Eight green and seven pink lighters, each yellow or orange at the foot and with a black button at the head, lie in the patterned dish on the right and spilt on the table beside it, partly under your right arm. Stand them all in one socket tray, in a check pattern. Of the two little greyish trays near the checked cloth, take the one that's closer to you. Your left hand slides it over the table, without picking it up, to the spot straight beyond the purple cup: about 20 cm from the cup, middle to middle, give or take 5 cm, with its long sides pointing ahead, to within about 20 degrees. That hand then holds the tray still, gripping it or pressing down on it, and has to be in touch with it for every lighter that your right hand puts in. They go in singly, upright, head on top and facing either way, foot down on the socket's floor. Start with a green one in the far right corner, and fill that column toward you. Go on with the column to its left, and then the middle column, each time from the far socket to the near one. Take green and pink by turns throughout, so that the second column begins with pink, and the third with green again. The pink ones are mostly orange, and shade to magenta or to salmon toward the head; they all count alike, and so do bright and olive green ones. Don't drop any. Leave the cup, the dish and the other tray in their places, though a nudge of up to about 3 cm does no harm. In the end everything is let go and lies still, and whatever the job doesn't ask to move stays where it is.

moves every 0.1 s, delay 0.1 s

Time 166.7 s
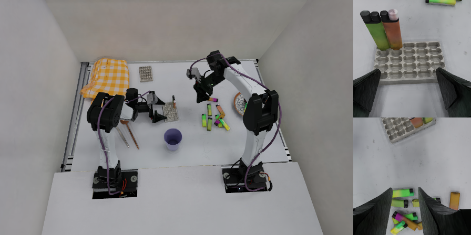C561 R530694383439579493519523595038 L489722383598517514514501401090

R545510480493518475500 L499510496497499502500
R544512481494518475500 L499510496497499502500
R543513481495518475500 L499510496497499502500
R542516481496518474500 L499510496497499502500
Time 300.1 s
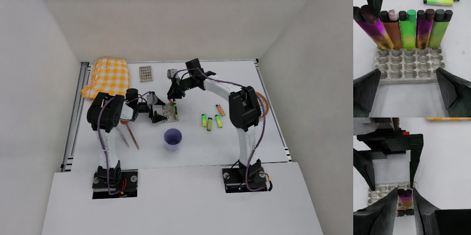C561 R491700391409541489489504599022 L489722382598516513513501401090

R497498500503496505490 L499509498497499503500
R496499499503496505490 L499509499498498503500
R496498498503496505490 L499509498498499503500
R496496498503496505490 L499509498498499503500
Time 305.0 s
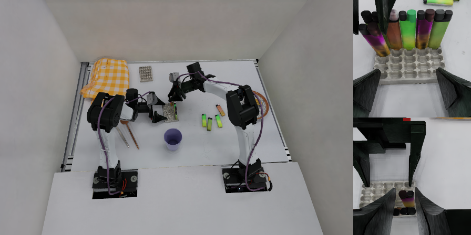C561 R492706392408537485485502599027 L489722382598516513513501401090

R504482504 L499509499498498503500
R509474506 L499509498498498503500
R515466507503500502500 L499509499498498503500
R527460509504500502500 L499509498497499503500
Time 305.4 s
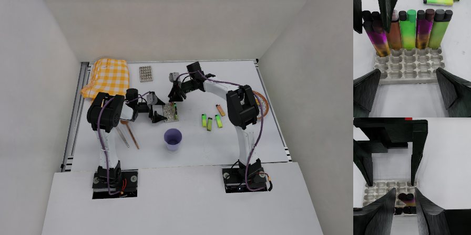C561 R493705391409538484484505599027 L489722382598516513513501401090

R537455510504500503500 L499510498497499503500
R537458505499504499508 L499509498497498503500
R531462498493507496508 L499509499498498503500
R524470490488509493508 L499509499498499503500
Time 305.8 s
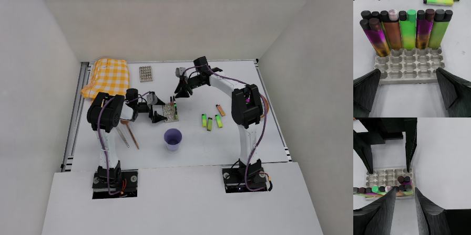C561 R502700395410541487489507599030 L489722382598516513513501401090

R520477488485511490500 L499509498497498503500
R522482490484514488500 L499509498497499503500
R524483492483516487500 L499509498498499503500
R526482494484517487500 L499509499498498503500
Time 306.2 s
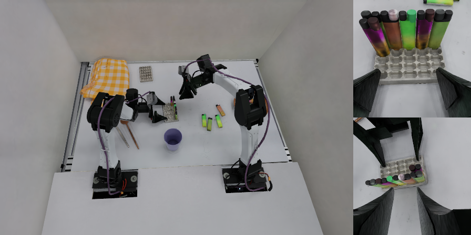C561 R507699391414549487499524597033 L489722382598516513513501401090

R527481495484518487500 L499509499498498503500
R527482496485518487500 L499509499498498503500
R527483496485519486500 L499509498497499503500
R527484495485519486500 L499509498497499503500
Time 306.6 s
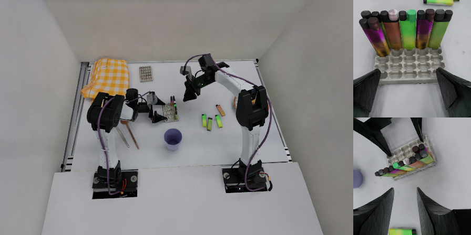C561 R513699388420559489517540590033 L489722382598516513513501401090

R527484495485519486500 L499509498497498503500
R528485494486520486500 L499509499498498503500
R527485494487520486500 L499509499498498503500
R527486494487520485500 L499509498497499503500
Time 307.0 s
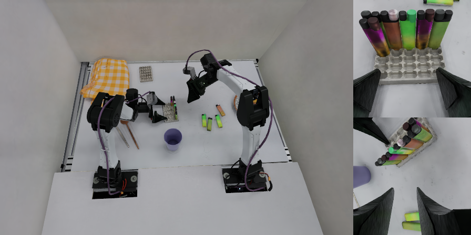C561 R519700386429570490538550578033 L489722382598516513513501401090

R527486494487521485500 L499509498497499503500
R528487495487521485500 L499509498497499503500
R528489494488521485500 L499509499498498503500
R528490494488522484500 L499509498498499503500
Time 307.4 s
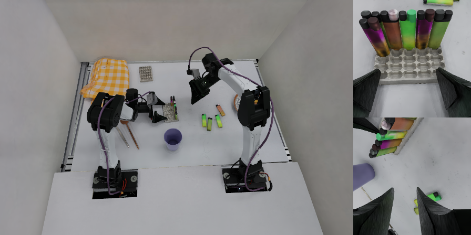C561 R525701384439579491558552563033 L489722382598516513513501401090

R528491494488522484500 L499509499498498503500
R528492494489522484500 L499509498498498503500
R528493494490522483500 L499509498498499503500
R528496493490522483500 L499509498497499503500
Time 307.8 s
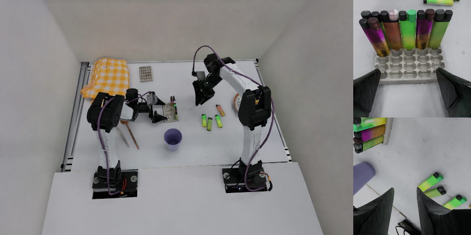C561 R532702381451586490576548544033 L489722382598516513513501401090

R528498493490522482500 L499509498497499503500
R528500494490523482500 L499509499498499503500
R528502493490523481500 L499509499498498503500
R527506493490523481500 L499509498498498503500
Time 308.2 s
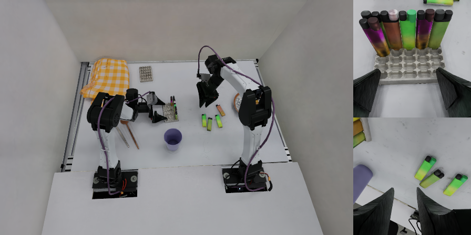C561 R538703379464593489589538525033 L489722382598516513513501401090

R527509492490523480500 L499509499498499503500
R528512491490523479500 L499509498497499503500
R528516490489523479500 L499510498497498503500
R524515491491518483500 L499509499498498503500
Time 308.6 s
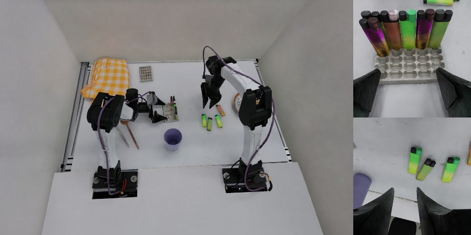C561 R543704378477597489597523505033 L489722382598516513513501401090

R523517490491517484500 L499509499498499503500
R522516489491515485500 L499509498497499503500
R521515489492515485500 L499509498497498503500
R519513491493512487500 L499509498498498503500
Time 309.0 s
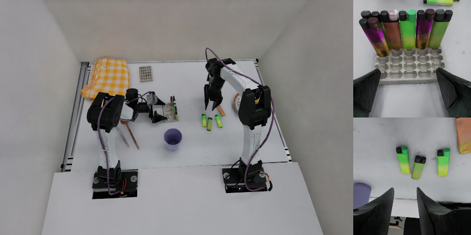C561 R546707377487598486599511490033 L489722382598516513513501401090

R516513492494508490500 L499509498498499503500
R513513493495505493500 L499509498497498503500
R512514493495504495500 L499509498497499503500
R511514495496503496500 L499509498498499503500
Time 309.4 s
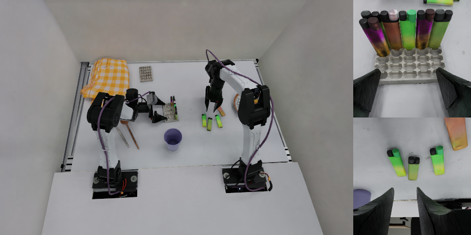C561 R548709375493598484599505484033 L489722382598516513513501401090

R510514497497503496500 L499509499498498503500
R509513499498503497500 L499509498498498503500
R509511499498503497500 L499509499498499503500
R508509499498503497500 L499509498497499503500
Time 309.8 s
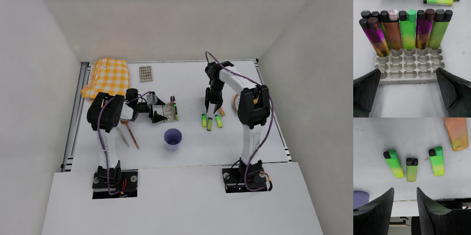C561 R548711375493598483599504484033 L489722382598516513513501401090

R508508499498502497500 L499509498497498503500
R508507498498502497500 L499509499498499503500
R509507498498502497500 L499509498498499503500
R508506498498502497500 L499509498498498503500
